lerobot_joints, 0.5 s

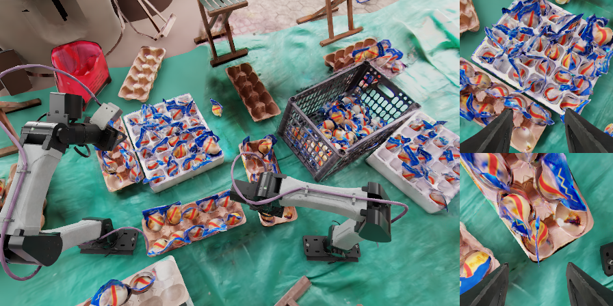R joints 74 95 78 -81 14 91, 110 -158 153, 19 -19 -96, -28 -95 13, 52. L joints -2 69 79 -66 16 23, 283 341 292, 52 -30 -80, -50 -87 0, 46. Camera -132 -14 966, 47 -1 -88, 3 -100 2
{"right_j1.pos": 74.3, "right_j2.pos": 95.0, "right_j3.pos": 78.0, "right_j4.pos": -80.9, "right_j5.pos": 13.8, "right_j6.pos": 90.5, "right_grip.pos": 57, "left_j1.pos": -2.4, "left_j2.pos": 68.8, "left_j3.pos": 79.0, "left_j4.pos": -66.5, "left_j5.pos": 16.2, "left_j6.pos": 22.6, "left_grip.pos": 51}

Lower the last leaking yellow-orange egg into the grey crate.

{"right_j1.pos": 76.7, "right_j2.pos": 96.7, "right_j3.pos": 77.6, "right_j4.pos": -80.5, "right_j5.pos": 12.9, "right_j6.pos": 95.8, "right_grip.pos": 56, "left_j1.pos": -2.4, "left_j2.pos": 68.8, "left_j3.pos": 79.0, "left_j4.pos": -66.5, "left_j5.pos": 16.2, "left_j6.pos": 22.6, "left_grip.pos": 53}
